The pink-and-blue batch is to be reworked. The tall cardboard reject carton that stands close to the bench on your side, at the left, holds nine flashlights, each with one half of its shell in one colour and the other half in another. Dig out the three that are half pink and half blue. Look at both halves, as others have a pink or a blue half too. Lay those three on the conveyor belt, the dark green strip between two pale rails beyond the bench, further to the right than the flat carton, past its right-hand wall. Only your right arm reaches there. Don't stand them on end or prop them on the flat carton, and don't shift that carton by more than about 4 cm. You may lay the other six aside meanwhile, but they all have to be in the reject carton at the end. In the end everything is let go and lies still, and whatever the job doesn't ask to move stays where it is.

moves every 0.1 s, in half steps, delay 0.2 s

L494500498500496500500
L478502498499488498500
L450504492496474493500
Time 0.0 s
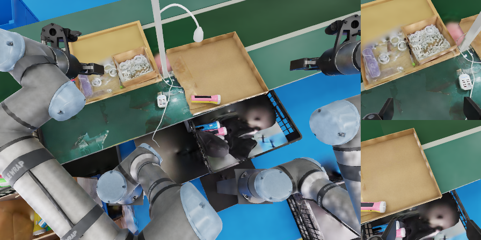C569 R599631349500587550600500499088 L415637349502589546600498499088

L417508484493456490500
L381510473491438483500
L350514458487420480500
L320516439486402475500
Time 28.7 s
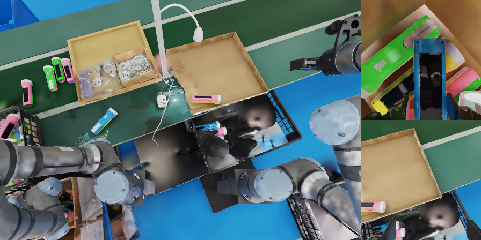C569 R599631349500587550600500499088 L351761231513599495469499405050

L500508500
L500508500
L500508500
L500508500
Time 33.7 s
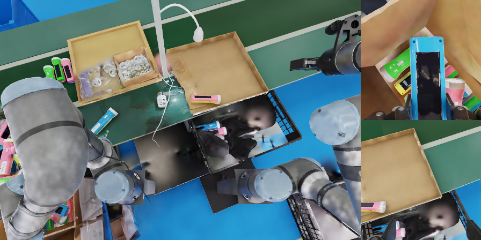C569 R599631349500587550600500499088 L353721234513599495470499405042

L564380544
L552412534
L535444523
L521468514
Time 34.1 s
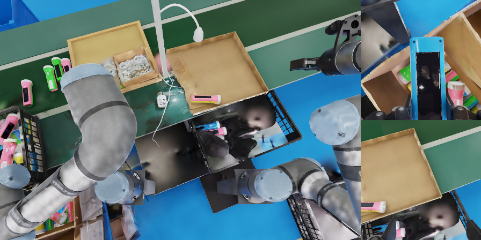C569 R599631349500587550600500499088 L361704239513599495470499405042

L510484507
L505494504
hold
hold
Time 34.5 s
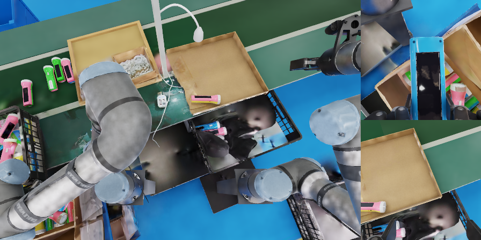C569 R599631349500587550600500499088 L363700241513599495470499405042

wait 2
L500504513505502497490
L501516546512508493490
L505530597527518485490
L516544659543528475490
L539554722557536463490
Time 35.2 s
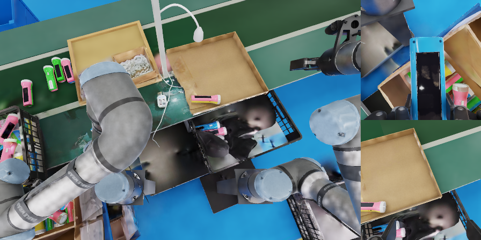C569 R599631349500587550600500499088 L364701244515599497468502405042

L574552774569542449490
L569540725555534456490
L606528748558536444490
L646512762560536432490
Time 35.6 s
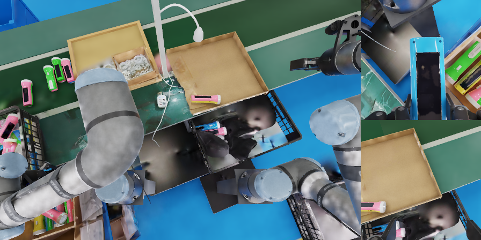C569 R599631349500587550600500499088 L370708274534592519456534417042

L626504710546528443490
L666488724546528428490
L628486659530520446490
L665472676529520431490
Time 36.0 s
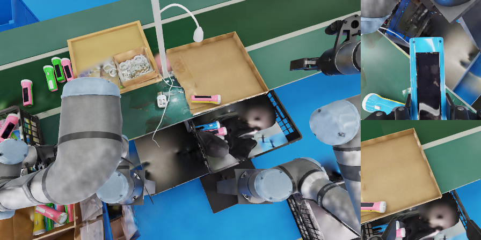C569 R599631349500587550600500499088 L383709299556577531457559431042

L699458681524522419490
L666462645518518432490
L691452646510518422490
L700448636501516419490
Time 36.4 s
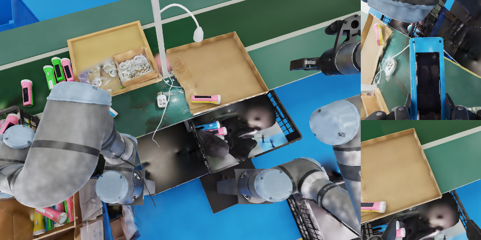C569 R599631349500587550600500499088 L404705321578553533471577443042

L712446629490514414490
L711450618481512417490
L692458598476512426490
L662470575474510440490
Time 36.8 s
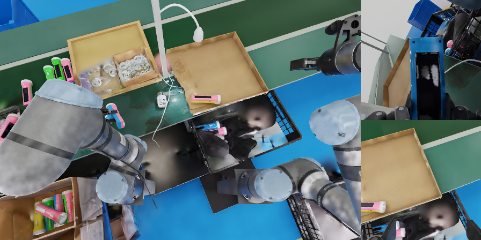C569 R599631349500587550600500499088 L427699337593524527495583445042

L620480552478508456490
L578490531483504472490
L545496517490502485490
L522498509494500492490
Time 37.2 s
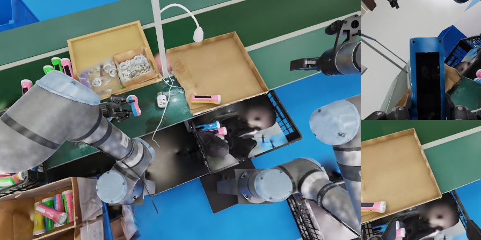C569 R599631349500587550600500499088 L446695346597504522512577437042

L509500505
L504500501
hold
hold
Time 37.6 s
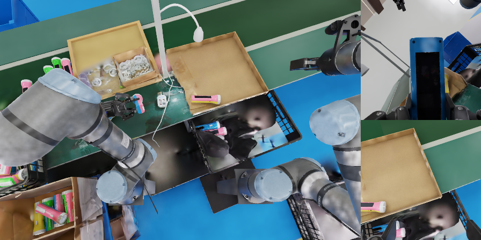C569 R599631349500587550600500499088 L448695347598501522514575435042

hold
R497500503
R488504513501502504500
R473506529502504507500
R450512548504506514500
R428520566506508521500
R407526583507510527500
R384532597509512534500
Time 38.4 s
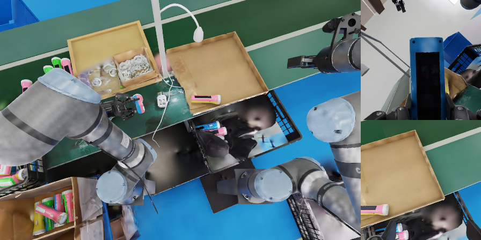C569 R594632354497586551600505497088 L448695347597501522514574435042

R360540607508514538500
R338548611508514544500
R317554611506516550500
R300562606505516556500
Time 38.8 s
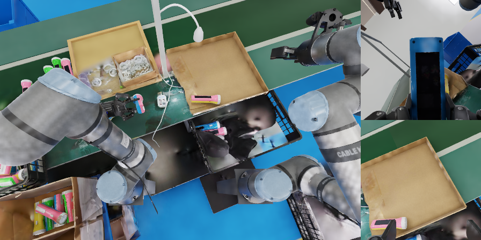C569 R581635365489583554598518492088 L448695347597501522514574435042

R284568597501516559500
R271576585498516564500
R259582567493514567500
R252586548488512569500
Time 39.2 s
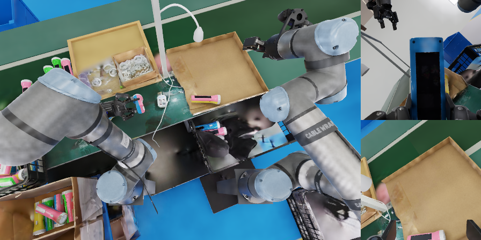C569 R557642378474578557590541487088 L448695347597501522514574435042

R310568528491508553500
R309570511486508554500
R306574493484506556500
R290582476478506560500
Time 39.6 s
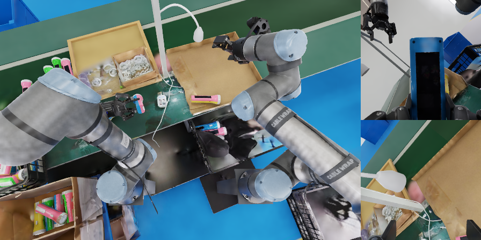C569 R530652384457571556576562481088 L448695347597501522514574435042

R281590457473504565500
R283592436468502566500
R293592418464500565500
R306588401460498563500
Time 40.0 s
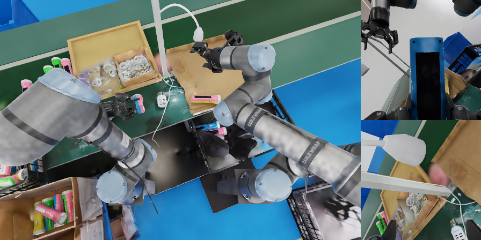C569 R505661381441562552558577473088 L448695347597501522514574435042

R323584387457496560500
R342580377456494556500
R361574370456492552500
R381568367457490546500
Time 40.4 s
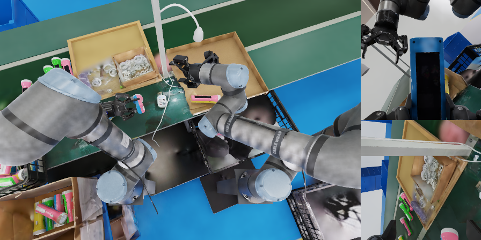C569 R482671370426552542536584460088 L448695347597501522514574435042

R399560370458490542500
R416552375460490536500
R432546384464490531500
R448538395467490528500
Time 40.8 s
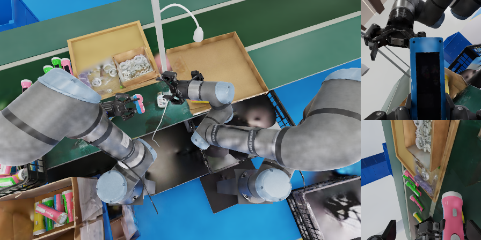C569 R466680352414542529521581445088 L448695347597501522514574435042

R459532411473490521500
R471526427477492516500
R480518448484494512500
R489512466490496507500
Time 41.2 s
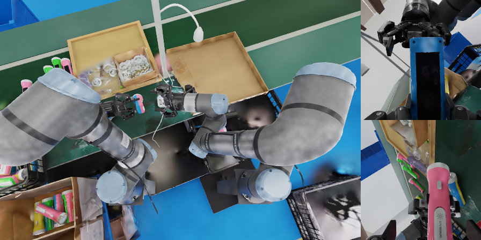C569 R461684342410537522516576437088 L448695347597501522514574435042

R494508479494498505500
R497504489
R500502494
R499502498
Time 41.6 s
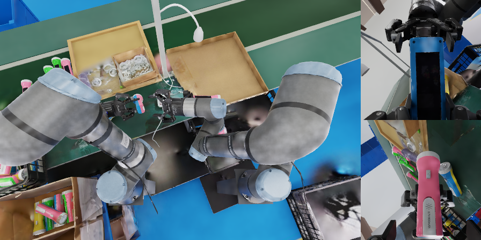C569 R460685338408535519514574434088 L448695347597501522514574435042

hold
hold
R471512506
R420530516
R394538521
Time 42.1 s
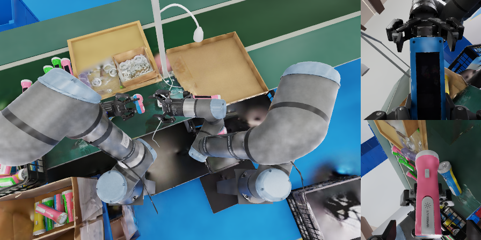C569 R460685338408535519514573434088 L448695347597501522514574435042

R407534519
R433524514
R462514508
R480506503
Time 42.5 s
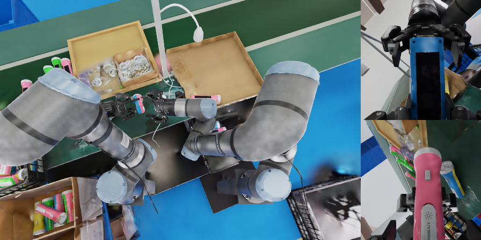C569 R449689340408535519514573434088 L448695347597501522514574435042

R491504502
R496502501
hold
R498500499498500499460
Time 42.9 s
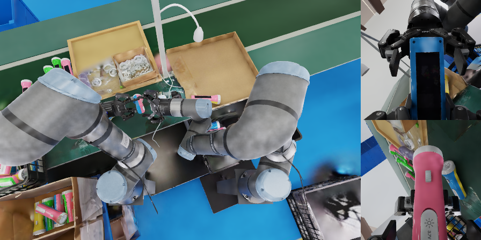C569 R447690341408535519514573434088 L448695347597501522514574435042

R498500499498500499460
R498500499498500499460
hold
R500498500500500500460
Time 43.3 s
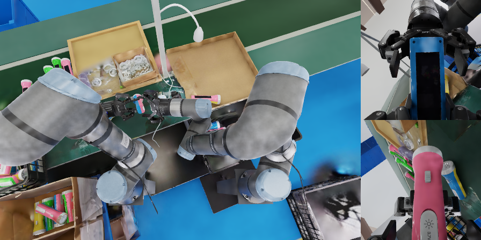C569 R447690341408535518514573433074 L448695347597501522514574435042

R500498500500500500460
R500498500500500500460
R500498500500500500460
R501500498500500500460
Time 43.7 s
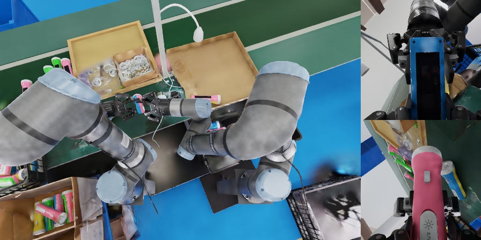C569 R446690341408535519514573433042 L448695347598501522514574435042

R501500498500500500460
R501500498500500500460
hold
hold
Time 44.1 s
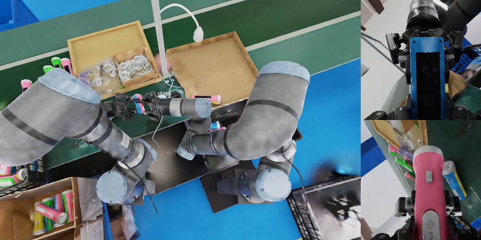C569 R446690341408535519514573433042 L448695347598501522514574435042

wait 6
L499500502500500500523
L499500502500500500523
L499500502500500500523
L499500502500500500523
L500500500500500500521
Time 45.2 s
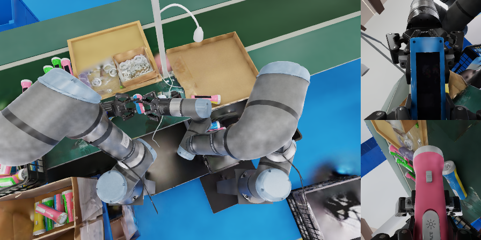C569 R446690341408535519514573433042 L448695347597501522514574435043

hold
hold
hold
hold
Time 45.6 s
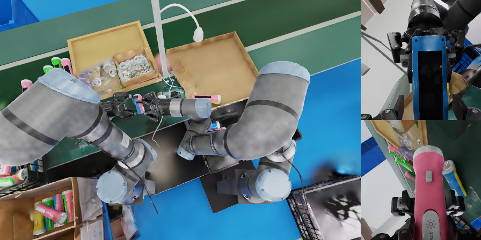C569 R447690341408535519514573433042 L448695347598501522514574435064

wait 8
L490502499503500503500
L462506489507500510500
L418514474512500522500
L364526452516498538500
L310538423517498557500
L257552389514496573500
L299544403509496563500
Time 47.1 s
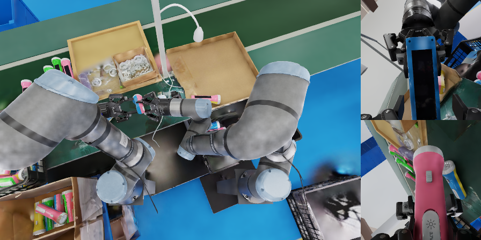C569 R447690341408535519514573433042 L434698342597513523504580440064

L268552367499492573500
L327538395496494555500
L288542350487490567500
L337530379487492550500
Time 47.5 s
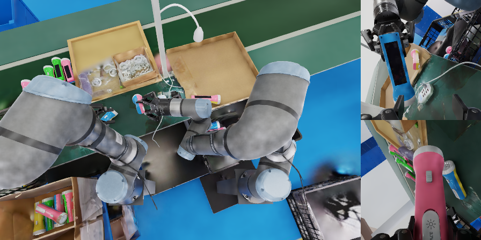C569 R447690341408535519514573433042 L411703330590536525485580442064

L296532323475486564500
L344522358479488550500
L310516296465482563500
L356508337471486548500
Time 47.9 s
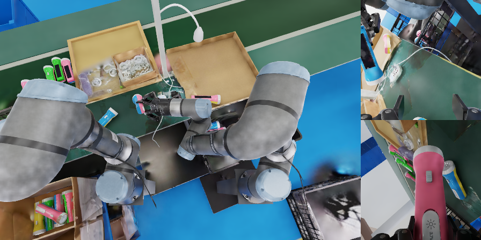C569 R447690341408535519514573433042 L389707313577558526469570436064

L332496278458480557500
L375492323467482542500
L363478270452476549500
L401480321463480535500
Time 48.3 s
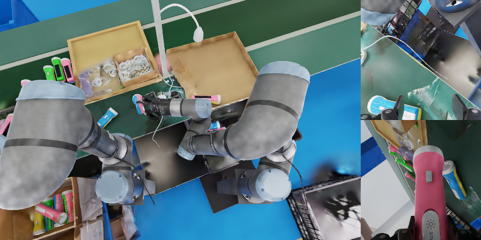C569 R447690341408535519514573433042 L368708288559578520460550423064

L400464281453476538500
L411452263449474537500
L434458307458478529500
L448454316460478528500
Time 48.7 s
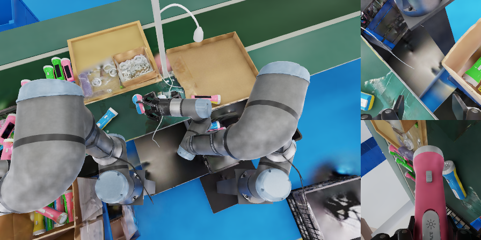C569 R447690341408535519514573433042 L357706266546588511460531414064

L467460357469482520500
L479470400477488514500
L487480438485492508500
L493488467493496504500
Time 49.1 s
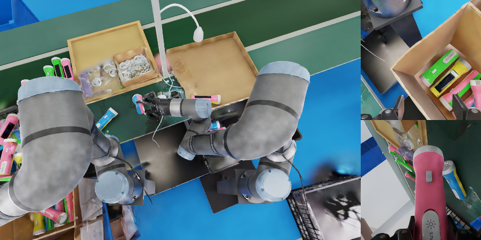C569 R447690341408535519514573433042 L351701245535594500466512407064

L496492484
L498496491
L499496496
L499498498
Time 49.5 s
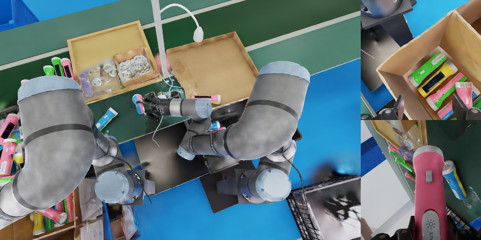C569 R447690341408535519514573433042 L350700242534594498467510406064

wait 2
R506498508502500499490
R527492529509504492490
R561484562519510485490
R605472598531516474490
R656466627542522462490
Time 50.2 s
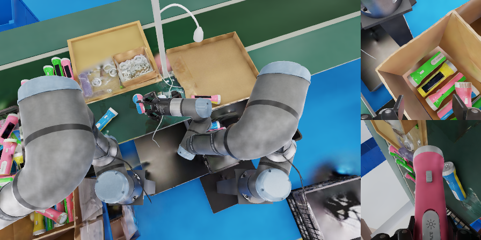C569 R448690342409536520515574434042 L350700242534594498467510406064

R707462646551524448490
R674470616540520457490
R712472615542520448490
R748476606543520438490
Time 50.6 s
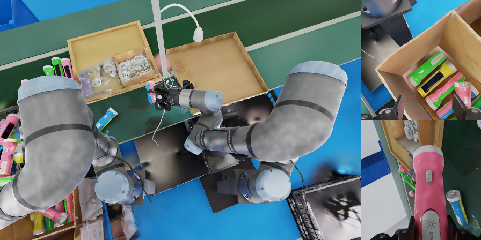C569 R467686358418545535522582446042 L350700241534594498467510406064

R705482581534516449490
R745486574535514439490
R775492558533514430490
R724496541525510443490
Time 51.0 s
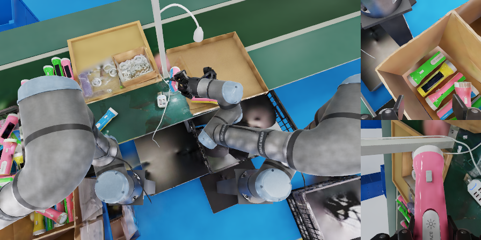C569 R492683370432555549537583458042 L350700241534594498467510406064

R749500525525508436490
R758506507522506433490
R706506500516504446490
R713510485513504443490
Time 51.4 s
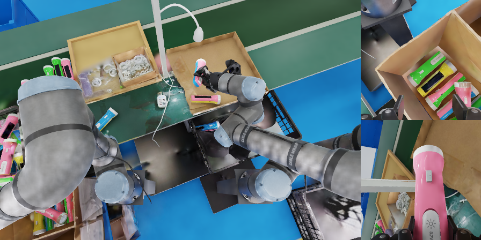C569 R522682375451564558556575465042 L350700241534594498467510406064

R701512476508502446490
R686514471506502450490
R650512473504502459490
R602510478502500471490
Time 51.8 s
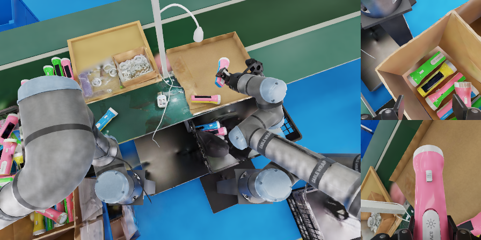C569 R547683374467571563572562468042 L350700241534594498467510406064

R561508485501500484490
R532504491500500492490
R516502494
R509502498
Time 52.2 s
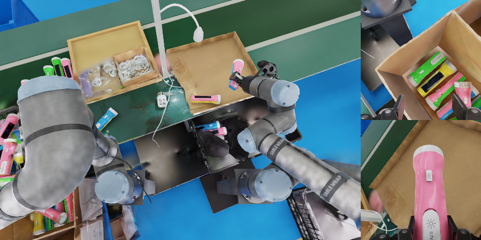C569 R559684371476573563578554468042 L350700241534594498467510406064

R504502499
hold
hold
hold
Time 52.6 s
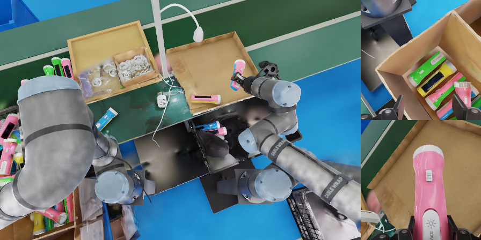C569 R560684371476574563578553468042 L350700241534594498467510406064

R501498504
R497492524501498496490
R491482553502494492490
R485468594503490488490
R481462634505486483490
R482462676506484479490
R489470716507480475490
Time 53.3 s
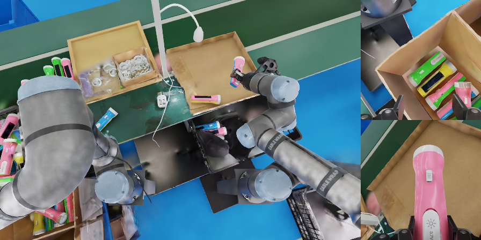C569 R559682379477574563581550470042 L350700241534594498467510406064

R499484750508478473490
R505492702506482479490
R520510723507480477490
R539532743507478475490
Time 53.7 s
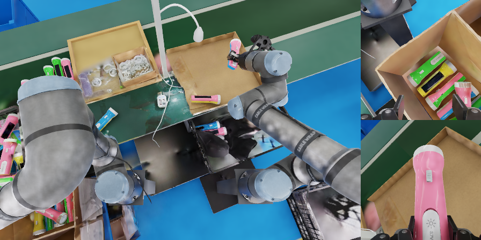C569 R557679404480574564588542479042 L350700241534594498467510406064

R536532696506482479490
R557556723507480475490
R582582739508478473490
R571570692506482479490
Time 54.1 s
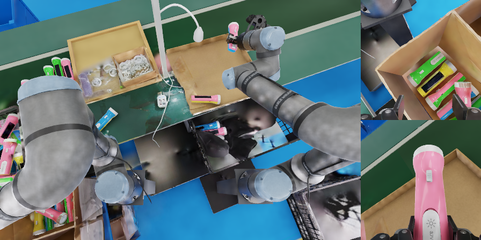C569 R561682430481574564593534487042 L350700241534594498467510406064

R595594707507480477490
R617618712507480475490
R597598666506484479490
R619622670507482477490
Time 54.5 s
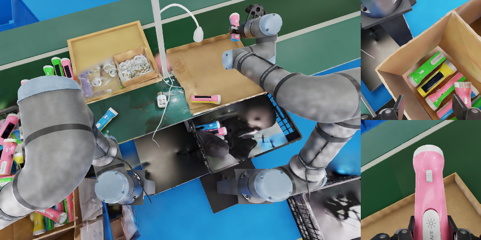C569 R571692455484574565597525496042 L350700241534594498467510406064

R634636662507482477490
R649654659507480477490
R621624619506484481490
R621624605505486483490
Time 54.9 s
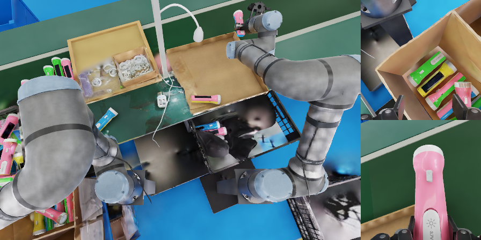C569 R586707476486574566599515504042 L350700241534594498467510406064

R613614585505488485490
R602604572504488487490
R582584553503490488490
R556558535502494492490
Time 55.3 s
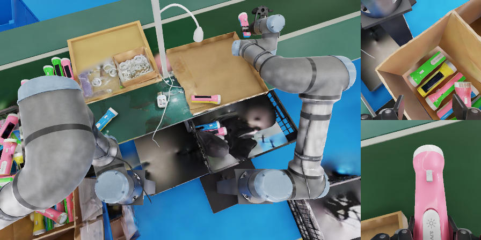C569 R600722488487574566599508510042 L350700241534594498467510406064

R534534520501496496490
R516518509
R507508504
R503504503
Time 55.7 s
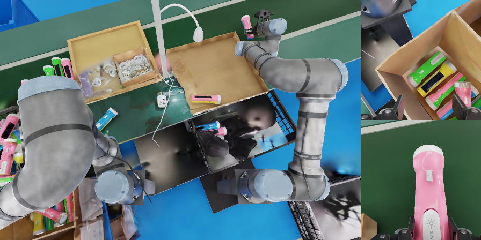C569 R607729493488574567599505512042 L350700241534594498467510406064

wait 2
R499506502
R500510500
R500516500
R500518500
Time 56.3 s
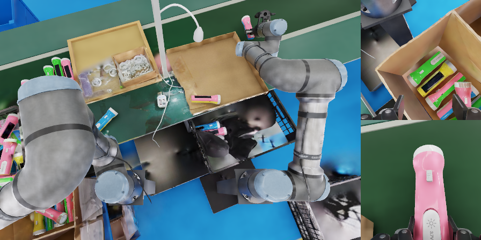C569 R607730493488574566599505513042 L350700241534594498467510406064

R500518500
R500518500
R500518500
R500516500
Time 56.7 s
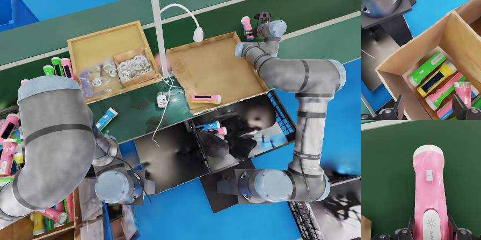C569 R607732493488574567599505513042 L350700241534594498467510406064

R500514500
R500512500
R499512502
R499510502
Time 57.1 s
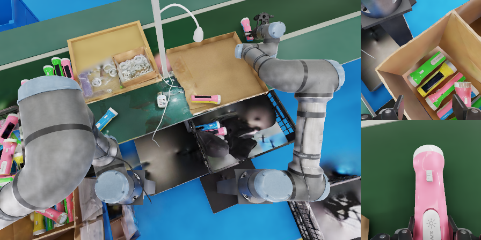C569 R607734493488574566599505513042 L350700241534594498467510406064

R499508502
R499508502
R500508500
R500506500
